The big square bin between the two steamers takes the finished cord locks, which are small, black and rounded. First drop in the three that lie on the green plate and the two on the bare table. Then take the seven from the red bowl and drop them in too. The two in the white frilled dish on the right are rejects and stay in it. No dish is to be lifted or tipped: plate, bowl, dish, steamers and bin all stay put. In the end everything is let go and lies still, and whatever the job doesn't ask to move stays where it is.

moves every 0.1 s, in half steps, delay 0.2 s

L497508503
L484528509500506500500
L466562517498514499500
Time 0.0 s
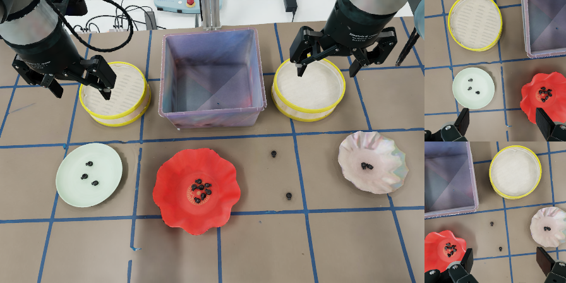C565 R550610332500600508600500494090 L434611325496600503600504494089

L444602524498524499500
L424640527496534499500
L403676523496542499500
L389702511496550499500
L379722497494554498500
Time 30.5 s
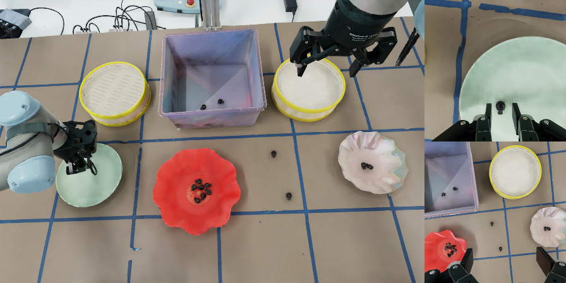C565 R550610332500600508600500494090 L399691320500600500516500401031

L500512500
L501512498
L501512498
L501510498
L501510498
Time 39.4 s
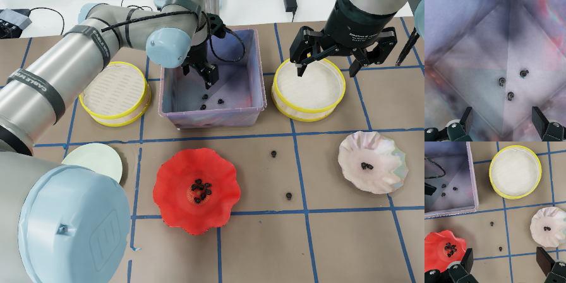C565 R550610332500600508600500494090 L480664374500600500580500440089

L411352436500472500500
L427384449500478500500
L422386445500478500500
L416386440500478500500
L404378432500476500500
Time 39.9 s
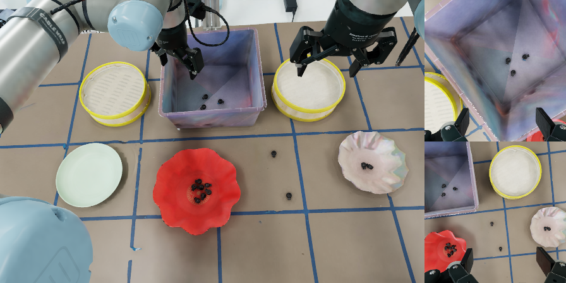C565 R550610332500600508600500494090 L470646367500600500586500449089

L394370424500474500500
L416400438500480500500
L412400434500478500500
L406400432500478500500
L394392424500474500500
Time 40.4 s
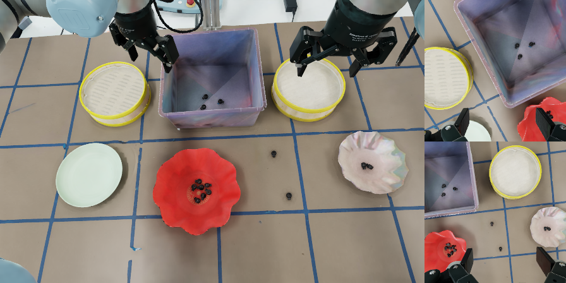C565 R550610332500600508600500494090 L457629358500600500592500460089

L384384417500472500500
L410410434500478500500
L407408430500478500500
L402408426500478500500
L389400420500476500500
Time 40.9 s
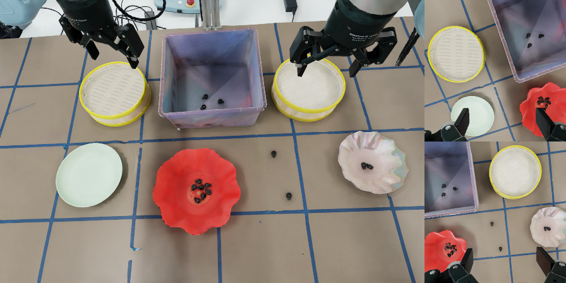C565 R550610332500600508600500494090 L442614348500600500596500472089

L380394412501474498500
L405418430501480498500
L417428437500478500500
L427438445500478500500
L442450455500482500500
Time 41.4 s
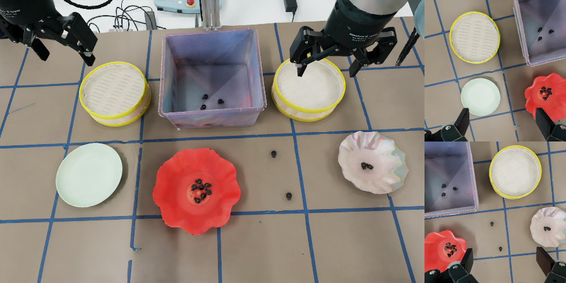C565 R550610332500600508600500494090 L425599336500600500599500484089

L453460465500486500500
L469472475500492500500
L480482484
L489490489
L494494493
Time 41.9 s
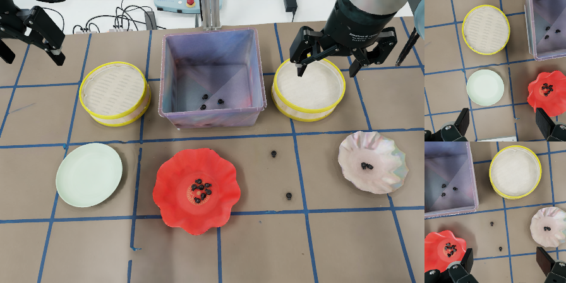C565 R550610332500600508600500494090 L419594331500600500600500491089

L497496497
L499498497
hold
hold
hold
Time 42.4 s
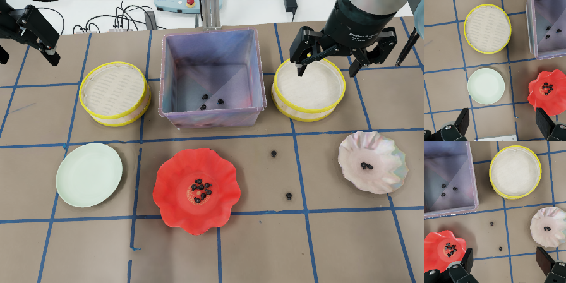C565 R550610332500600508600500494090 L418593331500600500600500491089

R500512500
R498546499
R496596494498500499500
R491656484496500500500
R489710466
R488756442494500500500
R491708445
R492724420494500500500
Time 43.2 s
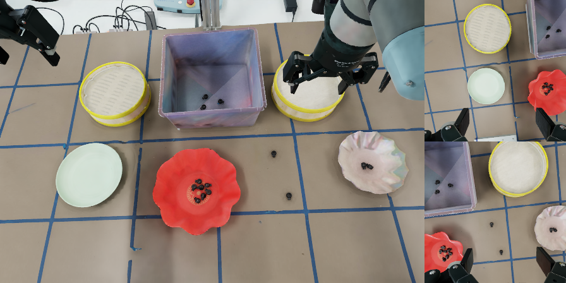C565 R549630330500600507600500494090 L418593331500600500600500491089

R495732395494500500500
R495684411494500500500
R498692386494500500500
R500686370494500500500
R501682357494500500500
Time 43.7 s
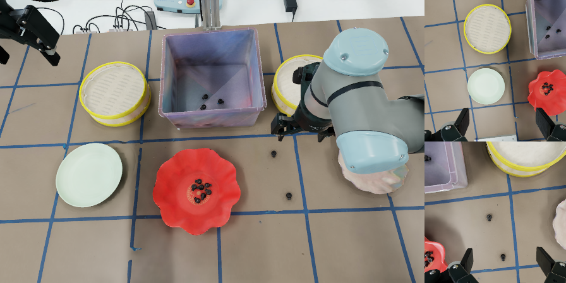C565 R548662317500600504600500494090 L419593331500600500600500491089

R502662360
R503624384
R503580420
R502546449
R502524473
